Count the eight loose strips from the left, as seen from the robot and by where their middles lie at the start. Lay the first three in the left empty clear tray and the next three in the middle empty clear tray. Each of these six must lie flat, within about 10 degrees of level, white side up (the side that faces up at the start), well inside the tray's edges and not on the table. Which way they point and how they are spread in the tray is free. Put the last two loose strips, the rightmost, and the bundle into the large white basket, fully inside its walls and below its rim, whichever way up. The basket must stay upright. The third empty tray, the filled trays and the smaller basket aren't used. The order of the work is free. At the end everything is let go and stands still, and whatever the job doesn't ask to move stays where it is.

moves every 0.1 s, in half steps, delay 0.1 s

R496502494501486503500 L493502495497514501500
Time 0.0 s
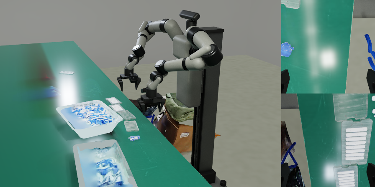C522 R484685737500600502405500468090e516599806 L517688653502600502594498534089e584600618

R495504490502472505500 L486504493495528502500
R493504485504466506500 L480504484492532504500
R489502483505466508500 L476502478492532504500
R485502477505466508460e489480479 L472504477490534503477e489480507
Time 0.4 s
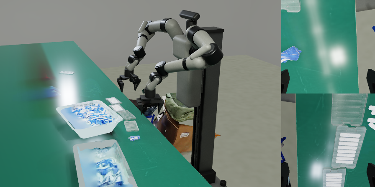C522 R482685734495600503413497451090e515598805 L514689651500600499599500516089e584599618

R486504474504466506460e485480476 L470508476490536503477e485482507
R476500466503464510460 L458504476492538505489
R473500463502462511468 L454502475491538507500
R478506467503464510484 L459506472490536505500
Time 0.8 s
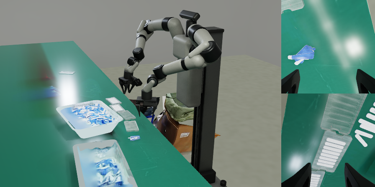C522 R479687728488599503429494430032e512597801 L509691646497600494599502490065e582597619

R485512471505464508500 L456506474490538505500
R481512470505462508500 L456508474492540505500
R481510470505460508500 L458512474492538505500
R481512472505462508500 L460516477492538505500
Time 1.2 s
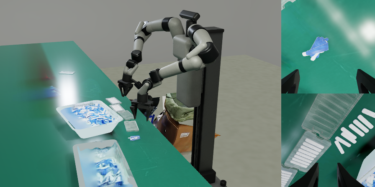C522 R475689720481598501454492412021e509599797 L501693640492599488591503460065e578599619

R481514472505462508500 L462520482492538505500
R479516471505462508500 L467526486494536504500
R479518471505462508500 L470528489494536504500
R479518471503462510500 L477526494494536504500
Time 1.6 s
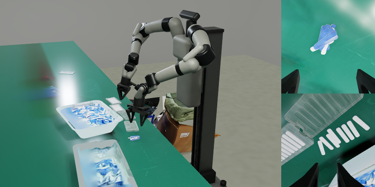C522 R472692715476597500477494403021e506600793 L495698636487598485579502439065e575601619

R481520472503464510500 L482526498494534504500
R488512485502480505500 L487514500497520503500
R491514488503480503500 L493512502497518503500
R491518490502474505500 L493512502497524503500
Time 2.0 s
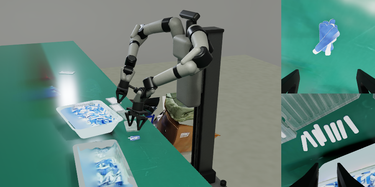C522 R468695710471596496500495400021e503602789 L492701635481597484565500424065e572603619

R490516492502478505500 L496514501497520503500
R495516496503480503500 L499510502500510500500
R495514496501480503500 L502506505
R496514499501482503500 L501504504
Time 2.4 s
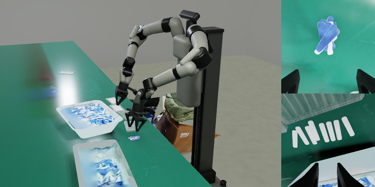C522 R467698709468595493514497401021e502603787 L492703635479597484558500419065e571604619

R496512499501486503500 L499504504
R497512501503484503500 L499504504
R497512501503480503500 L499502504
R497512501503478503500 L499502504
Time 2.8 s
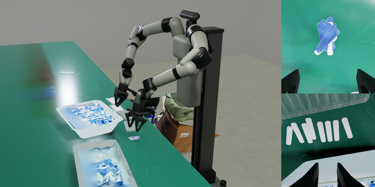C522 R466700708467594490525498403021e501604785 L492703635479597485558500418065e571604619

R496508501501486503500 L499502504
R497502501 L499502504
L499502504
L499502504
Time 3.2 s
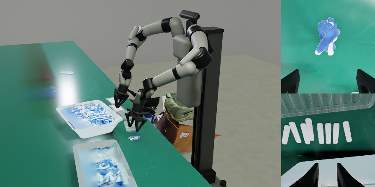C522 R465701708467594488533499405021e501604785 L492703635479597485558500418065e571604619

R499500504
R499500504
hold
hold
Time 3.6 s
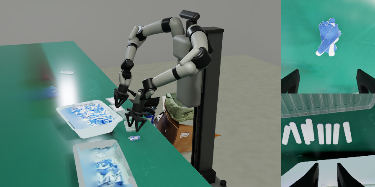C522 R465701708467594488533499406021e501604784 L492703635479597485557500418065e571605619

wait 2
R500510489502492501500 L505524504499514502500
R501518475500484500500 L510548508499530502500
R507530451498472499500 L514560507499520497500
R516542440499464497500 L511556504499506496500
R515542446501470498500 L501538504
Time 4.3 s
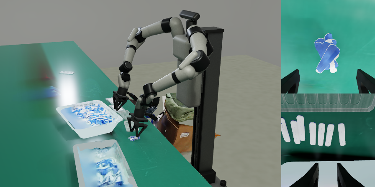C522 R465705703468593484547501412021e499607780 L493712636477597488547500412065e569608620

R512534455499478497500 L497528501
R507528475499490497500 L496516499
R503528491 L498510499
R505520498 L496502499499498502460
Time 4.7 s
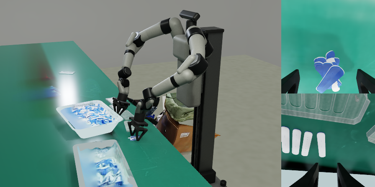C522 R466713697471594481558501419021e497612774 L493717637478597488546500411065e568612620

R506510496 L497500497499498502460
R504502495 L497500497499500502467
R504502495 L497500497499500502487
R503502497 L499500497499500502488
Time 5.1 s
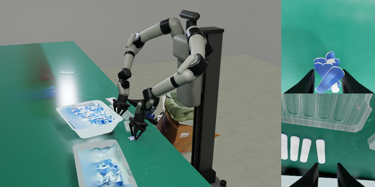C522 R467714697471594481558501419021e496613773 L493717637478597488546500411031e568612620

R504502495 L499500497497498501488
R503502497 L499500496497498501488
R503502497
R503502497
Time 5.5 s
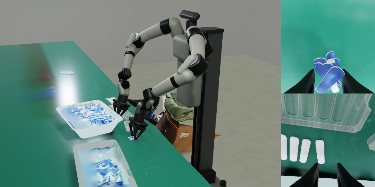C522 R467714697472594481558501419021e496613773 L493717636477597488547500411031e568612620

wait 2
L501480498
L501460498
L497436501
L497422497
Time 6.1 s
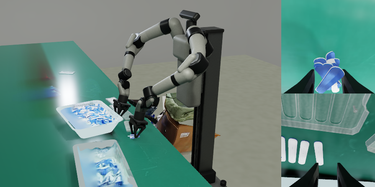C522 R467714696472594481558501419021e496613773 L493711637477596487547500412031e569609620

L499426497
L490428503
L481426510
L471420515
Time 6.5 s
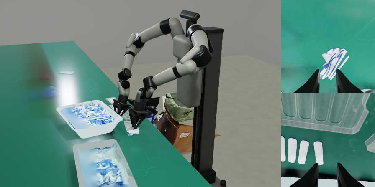C522 R467714696472594481558501419021e496613773 L493700637478597487547499412017e572602620

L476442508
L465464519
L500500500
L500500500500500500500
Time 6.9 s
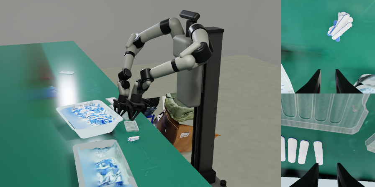C522 R467714696472594481558501419021e496613773 L488691639477596487547499412016e571598620

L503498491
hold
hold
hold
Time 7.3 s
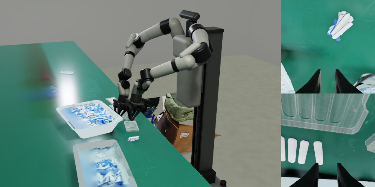C522 R467714696472594481558501419021e496614773 L489691638477596486547499412016e571598620

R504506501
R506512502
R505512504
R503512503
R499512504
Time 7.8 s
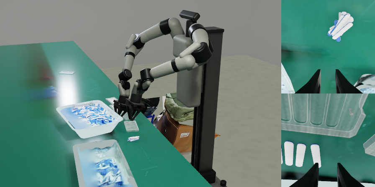C522 R468715696472594480558500419021e496614773 L489691638477596486547499412016e571598620

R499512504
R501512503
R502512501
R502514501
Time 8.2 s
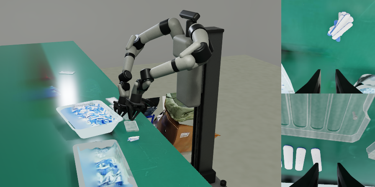C522 R467717696471594480558500418021e496616773 L489691638477596486547499412016e571598620

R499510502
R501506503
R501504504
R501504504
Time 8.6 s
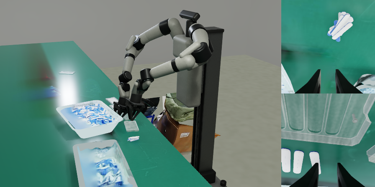C522 R467718696471594480558500418021e496616772 L489691638477596486547499412016e571598620

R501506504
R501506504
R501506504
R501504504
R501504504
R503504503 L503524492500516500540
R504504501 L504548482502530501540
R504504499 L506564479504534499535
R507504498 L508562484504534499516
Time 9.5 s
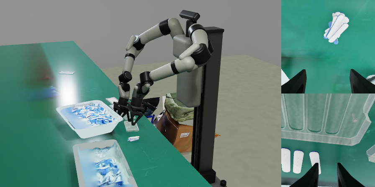C522 R467718695471594480558500418021e496616772 L489697635476596489535499406054e570600620

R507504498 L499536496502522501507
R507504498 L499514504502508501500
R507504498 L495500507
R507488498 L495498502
